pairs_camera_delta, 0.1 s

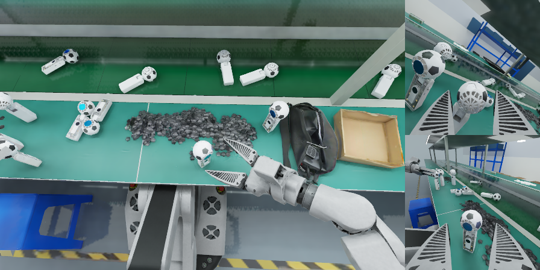R 50 66 613, -75 -28 61, 51 -82 26, 99. L -660 52 670, 40 -74 55, 79 -2 -61, 93. Camera 766, -3 -39 -92

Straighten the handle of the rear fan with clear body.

R: position x=+0 y=+0 z=+0 rotation rx=+0.0 ry=+0.0 rz=+0.1 grip=+1 | L: position x=+1 y=+0 z=+0 rotation rx=-0.1 ry=+0.0 rz=+0.0 grip=+7
